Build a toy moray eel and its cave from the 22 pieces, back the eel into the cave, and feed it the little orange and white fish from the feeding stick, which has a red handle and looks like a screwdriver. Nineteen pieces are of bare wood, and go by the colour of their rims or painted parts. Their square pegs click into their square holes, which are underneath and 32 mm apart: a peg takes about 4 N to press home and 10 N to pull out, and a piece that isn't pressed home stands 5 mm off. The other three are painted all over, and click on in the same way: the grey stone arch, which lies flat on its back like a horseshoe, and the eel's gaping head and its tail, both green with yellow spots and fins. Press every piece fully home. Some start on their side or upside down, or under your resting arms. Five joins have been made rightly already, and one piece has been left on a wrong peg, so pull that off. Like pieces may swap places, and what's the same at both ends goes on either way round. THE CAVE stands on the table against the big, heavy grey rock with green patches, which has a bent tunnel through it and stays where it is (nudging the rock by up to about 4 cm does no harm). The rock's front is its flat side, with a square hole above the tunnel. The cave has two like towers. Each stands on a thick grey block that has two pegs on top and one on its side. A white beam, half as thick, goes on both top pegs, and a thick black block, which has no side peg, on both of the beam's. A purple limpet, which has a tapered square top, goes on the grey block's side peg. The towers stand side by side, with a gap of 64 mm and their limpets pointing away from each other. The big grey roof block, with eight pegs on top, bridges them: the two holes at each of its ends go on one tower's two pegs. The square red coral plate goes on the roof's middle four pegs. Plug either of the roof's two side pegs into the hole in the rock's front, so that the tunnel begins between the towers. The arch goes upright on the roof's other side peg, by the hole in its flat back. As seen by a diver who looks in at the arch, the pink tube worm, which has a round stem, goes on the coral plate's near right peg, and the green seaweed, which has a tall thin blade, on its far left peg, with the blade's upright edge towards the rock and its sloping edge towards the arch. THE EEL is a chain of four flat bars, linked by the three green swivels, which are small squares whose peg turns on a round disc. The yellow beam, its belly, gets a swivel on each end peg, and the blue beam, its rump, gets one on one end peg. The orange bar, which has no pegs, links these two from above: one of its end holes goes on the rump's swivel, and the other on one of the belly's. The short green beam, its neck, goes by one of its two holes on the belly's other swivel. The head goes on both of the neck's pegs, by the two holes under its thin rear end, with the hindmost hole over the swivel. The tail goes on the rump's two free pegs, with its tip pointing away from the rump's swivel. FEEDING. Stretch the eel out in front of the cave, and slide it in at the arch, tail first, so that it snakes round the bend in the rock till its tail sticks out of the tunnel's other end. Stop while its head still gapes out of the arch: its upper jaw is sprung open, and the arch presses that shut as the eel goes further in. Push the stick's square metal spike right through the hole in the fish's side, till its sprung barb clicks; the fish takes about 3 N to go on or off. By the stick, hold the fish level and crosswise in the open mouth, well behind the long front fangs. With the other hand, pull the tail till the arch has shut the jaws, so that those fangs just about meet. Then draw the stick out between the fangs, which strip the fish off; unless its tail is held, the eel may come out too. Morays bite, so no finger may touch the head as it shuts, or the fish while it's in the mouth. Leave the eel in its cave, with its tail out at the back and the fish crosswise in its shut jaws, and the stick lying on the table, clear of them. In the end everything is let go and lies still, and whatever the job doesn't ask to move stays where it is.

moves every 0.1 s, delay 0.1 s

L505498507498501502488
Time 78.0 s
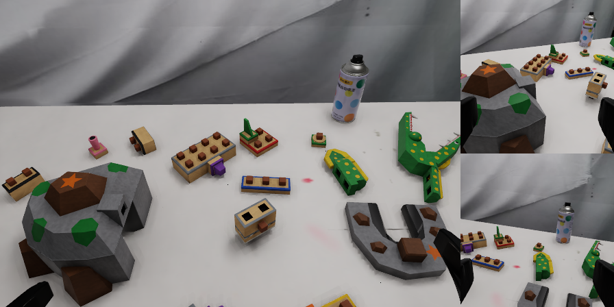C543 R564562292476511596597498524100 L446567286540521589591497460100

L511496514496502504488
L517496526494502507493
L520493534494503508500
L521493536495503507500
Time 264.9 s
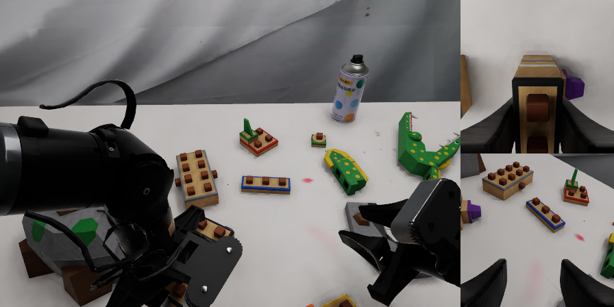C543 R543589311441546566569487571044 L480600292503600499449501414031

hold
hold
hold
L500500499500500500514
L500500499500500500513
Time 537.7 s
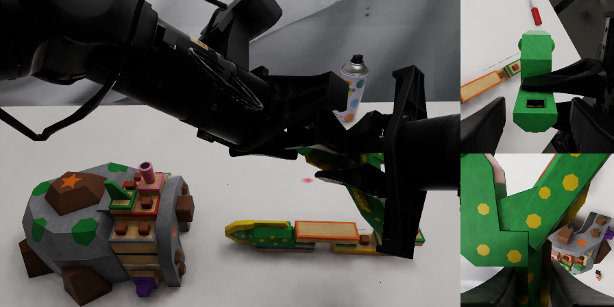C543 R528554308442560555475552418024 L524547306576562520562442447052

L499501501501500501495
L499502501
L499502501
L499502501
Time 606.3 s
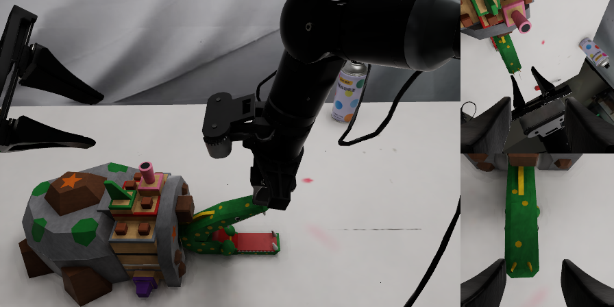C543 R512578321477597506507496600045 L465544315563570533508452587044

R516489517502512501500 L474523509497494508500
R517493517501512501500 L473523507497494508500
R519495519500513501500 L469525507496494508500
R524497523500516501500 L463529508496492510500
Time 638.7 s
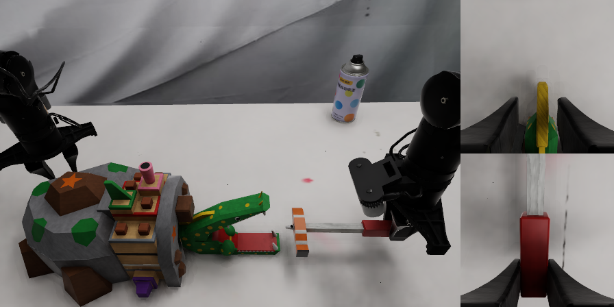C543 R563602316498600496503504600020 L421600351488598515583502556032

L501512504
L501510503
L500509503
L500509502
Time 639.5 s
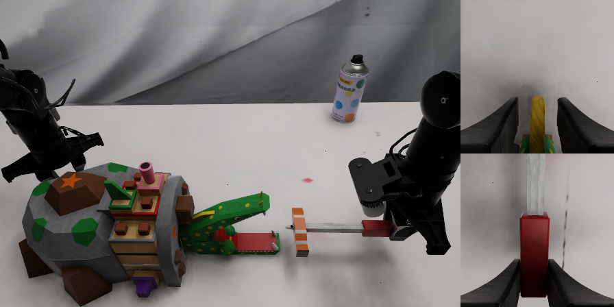C543 R563602316498600496503504600020 L421607352488598515583502556032

L500502501500501501493
hold
hold
hold
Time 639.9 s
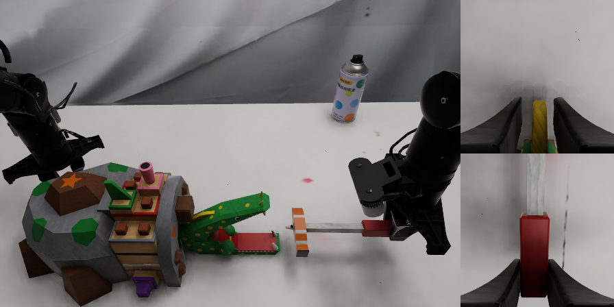C543 R563602316498600496503504600020 L420608352487598515583503555026

hold
L501500500500501500491
L501500500500500500491
L500500500500500500495
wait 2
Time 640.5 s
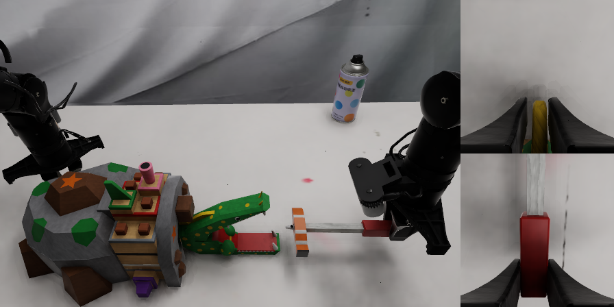C543 R563602316498600496503504600020 L420608352487598515583503555017

hold
L500500500500500500483
L500500500500500500483
L500500500500500500492
L500500500500500500492
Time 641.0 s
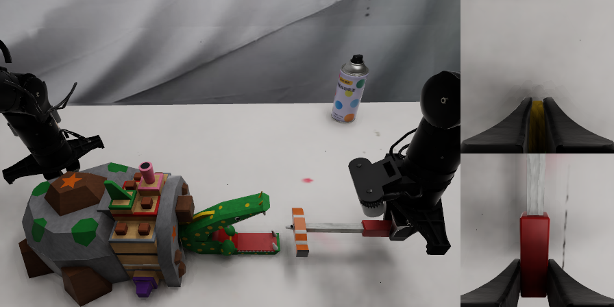C543 R563602316498600496503504600020 L420608352487598515583503555010

L500500500500500500492
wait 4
R492501500
R484501500500499501490
R477501501
R472501501
R471501501
R471500501
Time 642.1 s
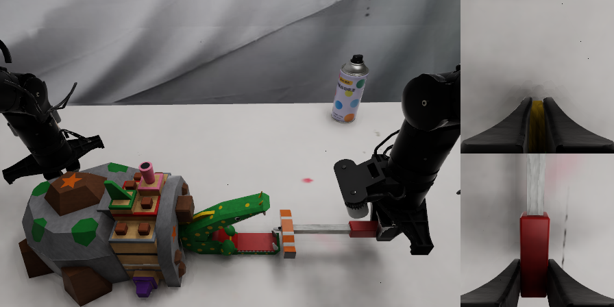C543 R556603316498600496502504600020 L420608352487598515583503555010

R471500501
R473501500
R481501499
R486505499
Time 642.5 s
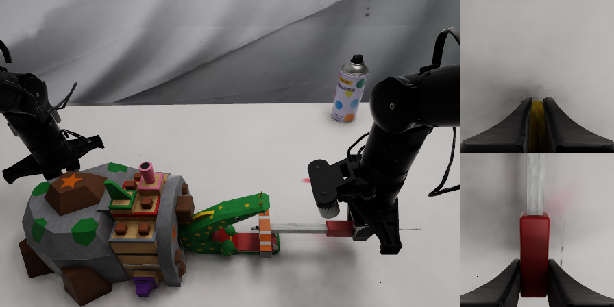C543 R548603317498600497502503600020 L420608352487598515583503555010

R489507499
R491507499
R492507501
R493507501
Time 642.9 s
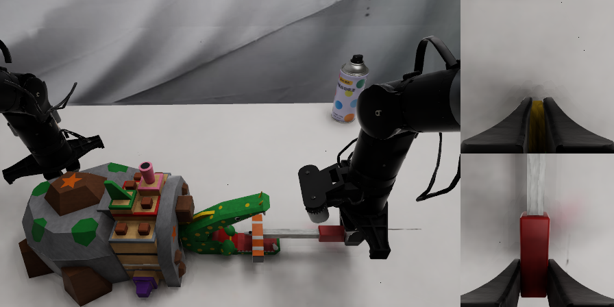C543 R546605316498600494503506600020 L420608352487598515583503555010

R493508501
R494509501
R494510500
R495509499
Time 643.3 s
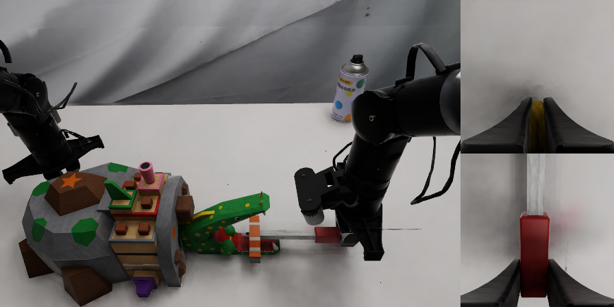C543 R545607316498600495503505600020 L420608352487598515583503555010

R496506498
R497504497
R497503497
R497503496
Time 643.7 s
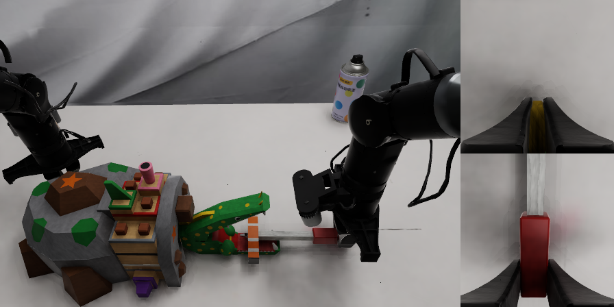C543 R545608317498600496503504600020 L420608352487598515583503555010

R497503496
R498502497
hold
hold
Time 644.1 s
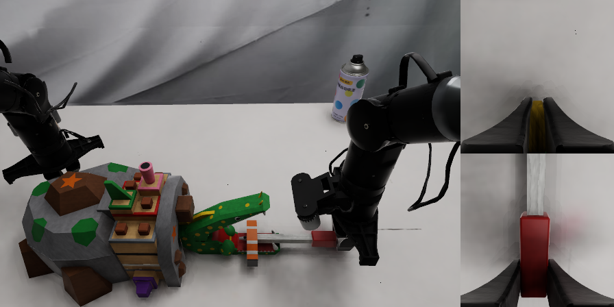C543 R544609316498600495503505600020 L420608352487598515583503555010

hold
L499500503
L497500507
R497499501 L496500510
R494499501 L495499512
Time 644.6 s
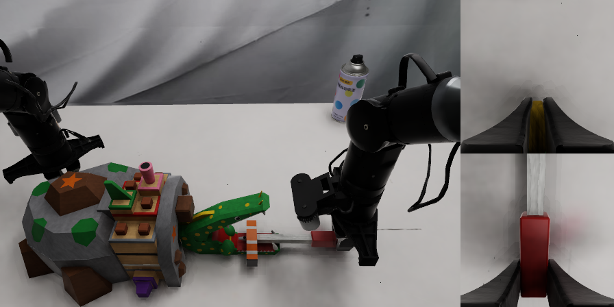C543 R544609316498600496503504600020 L420608353487598514583503555010

R492499501 L493499513
R490499502 L492499514
R489499503 L491499514
R488499504 L490499515
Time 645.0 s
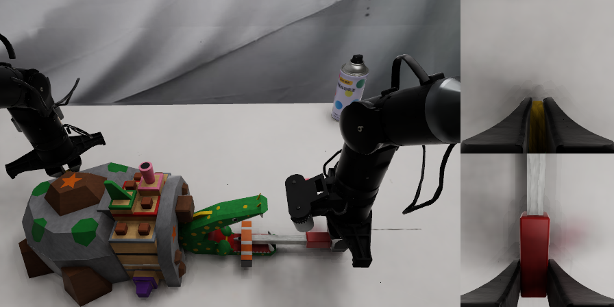C543 R541609316498600496503504600020 L419608356487598513584504554010

R489499504 L489498516
R489499504 L488498516
R489498504 L488498516
R490498503 L488498516
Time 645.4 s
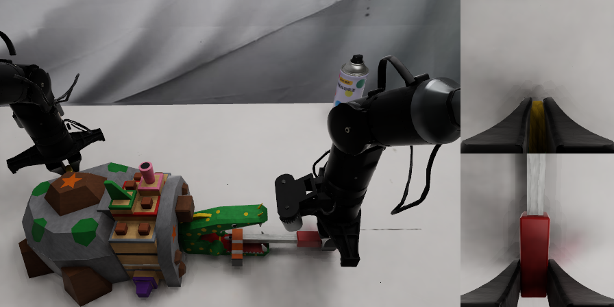C543 R537609316497600497503503600020 L418608359487598513584504554010

R490498503 L488497516
R490499502 L488497515
R490498503 L489497515
R490498502 L488497517503499499492
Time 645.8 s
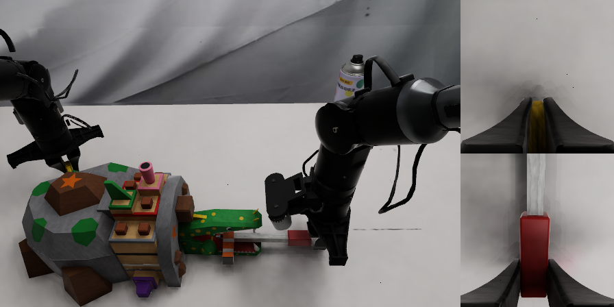C543 R534609317497600497503503600020 L416609362487598512584504554010

R490498502 L487497518503499500492
R491499502 L487496517503499500492
R494499502 L489496513503498500492
R495498502 L489496512503498500492
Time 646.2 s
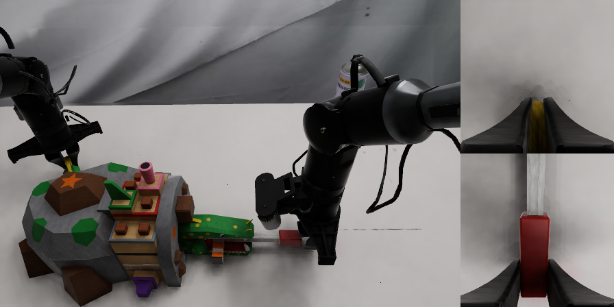C543 R531609317497600497503503600020 L415609365488598512584504554010

R495498502 L490496513503498500492
R496498502 L490496512
R498498502 L490497511
R499498502 L490497511
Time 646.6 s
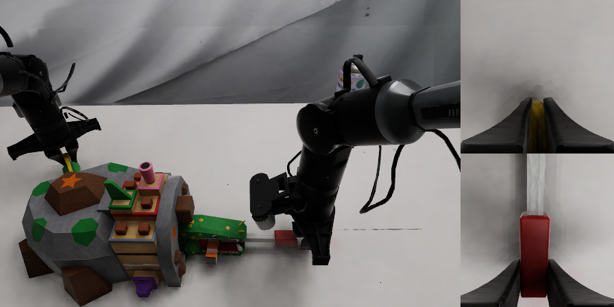C543 R529609317497600497503504600020 L413609368487598513584504554010

R500498503 L491496510
R500499502 L492496509
L492496508503499500492
L492496508503499500492
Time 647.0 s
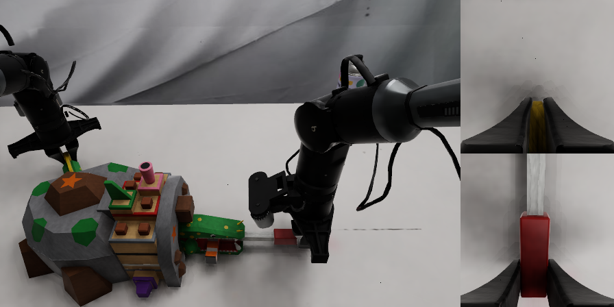C543 R529609317498600496503504600020 L413609368487599511584505554010

L492496508504499500492
L492496508504499500492
L493496507503499500492
L494497506
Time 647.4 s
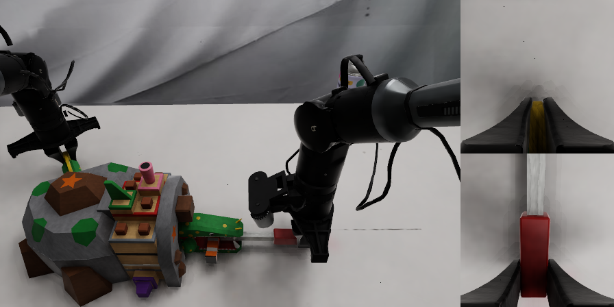C543 R529609317498600496503504600020 L412609369488599512584504555010

L495497506
L495497505503500500492
L495497505503500500492
L495497505503500501492
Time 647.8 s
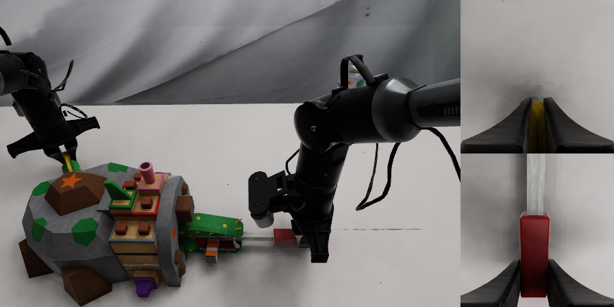C543 R529609317498600496503504600020 L412609369489599511584503555010

L496497505503500501492
L496497505503500501492
L496497505503500501492
L496497505503500501492
L496497505
L496497505503500501492
L496497505503500501492
R504499500501500501490 L496497505
R508499500 L496497505503500501492
R509499499 L496497505503500501492
R512499498501501501490 L496497505503500501492
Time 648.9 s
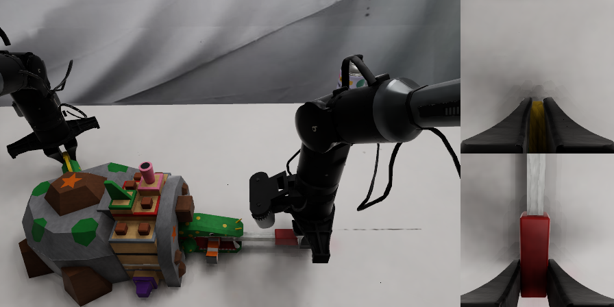C543 R530609317498600496503504600020 L412609369489599511584503555010

R511499498 L496497505503500501492
R511499498 L496497505
R510499499 L496497505503500501492
R509499499 L496497505503500501492
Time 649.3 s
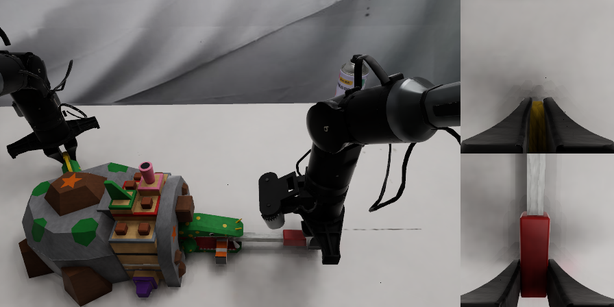C543 R533609317498600496504504600020 L412609369489599511584503555010

R509499499 L496497505
R508499499 L496497505503500501492
R508499499 L496497505
R509499499 L496497505
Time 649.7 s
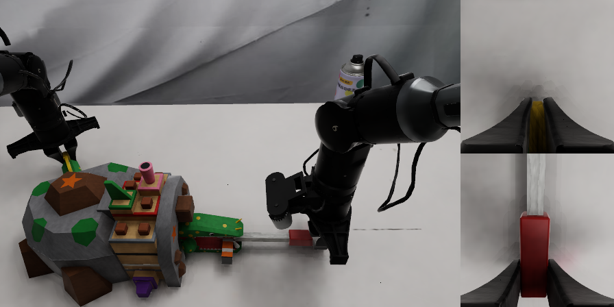C543 R535609317498600496503504600020 L412609369489599511584503555010

R510499499 L496497505503500501492
R512498499 L496497505
R512498499 L496497505503500501492
R510498499 L496497505503500501492
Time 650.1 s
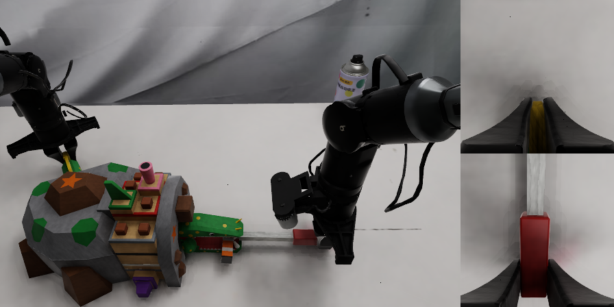C543 R537609317497600496504504600020 L412609369489599511584503555010

R510498499 L496497505503500501492
R510498499 L496497505503500501492
R510499499 L496497505
R510499498 L496497505503500501492
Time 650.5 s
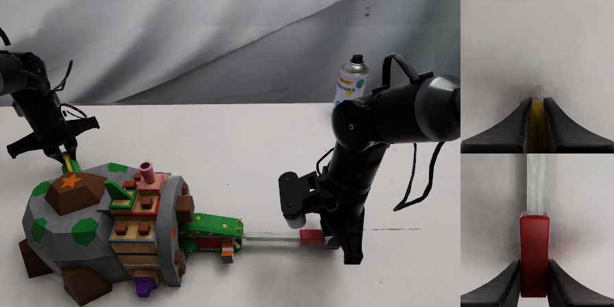C543 R540609317498600496504504600020 L412609369489599511584503555010

R512499498 L496497505503500501492
R514499499 L496497505503500501492
R515499499 L496497505503500501492
R514499499 L496497505503500501492
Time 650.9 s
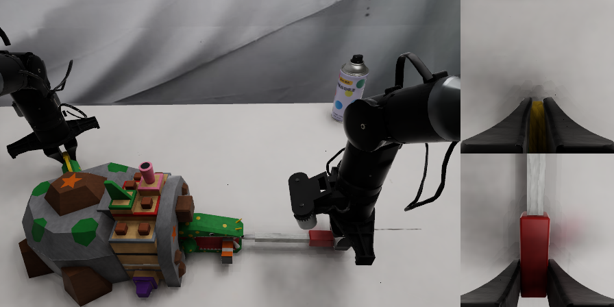C543 R544609316498600495504505600020 L412609369489599511584503555010

R512498499 L496497505503500501492
R510498499 L496497505503500501492
R509499499 L496497505503500501492
R509499499 L496497505503500501492
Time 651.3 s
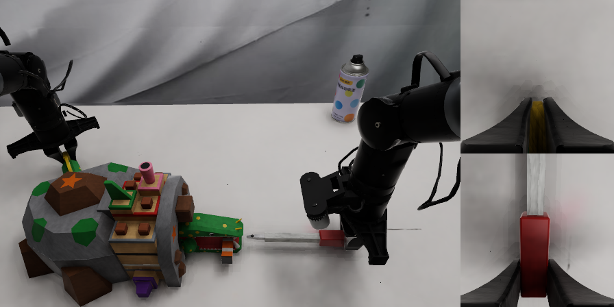C543 R548609316498600496503504600020 L412609369489599511584503555010

R509499499 L496497505503500501492
R507499499 L496497505
R504499499 L496497505
R502499499 L496497505
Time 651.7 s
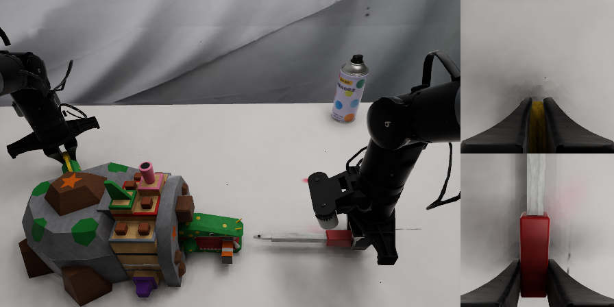C543 R550609316498600496503504600020 L412609369489599511584503555010

L496497505503500501492
L496497505503500501492
L496497505503500501492
L496497505503500501492
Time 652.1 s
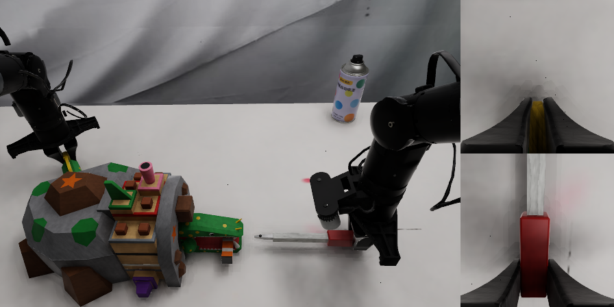C543 R550609316497600496503504600020 L412609369489599511584503555010

L496497505
L496497505
L496497505503500501492
L496497505
L496497505
L496497505503500501492
L496497505
L497497504503500501492
L499497503503500501492
L499497502503500501492
L500497501503500501492
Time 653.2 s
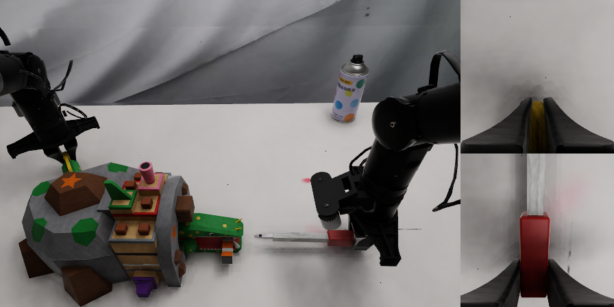C543 R550609316497600497503503600020 L412609369489599512584503555010

L500497501
L500497501
L500497501
L500498501
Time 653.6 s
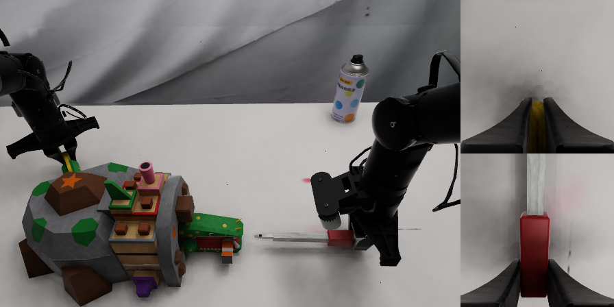C543 R550609316497600497503503600020 L412609369489599513584502555010

L500498501
L500498501
L500498501
L500498501
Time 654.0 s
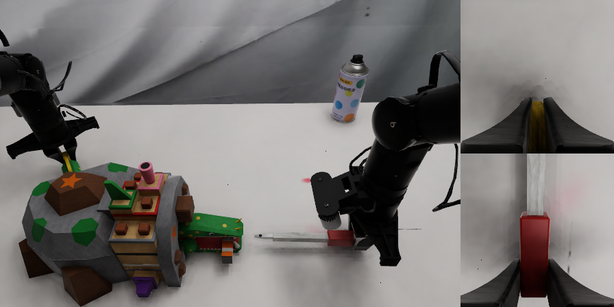C543 R550609316497600497503503600020 L412609369489598513584502555010

L500498501
L500498501
hold
hold
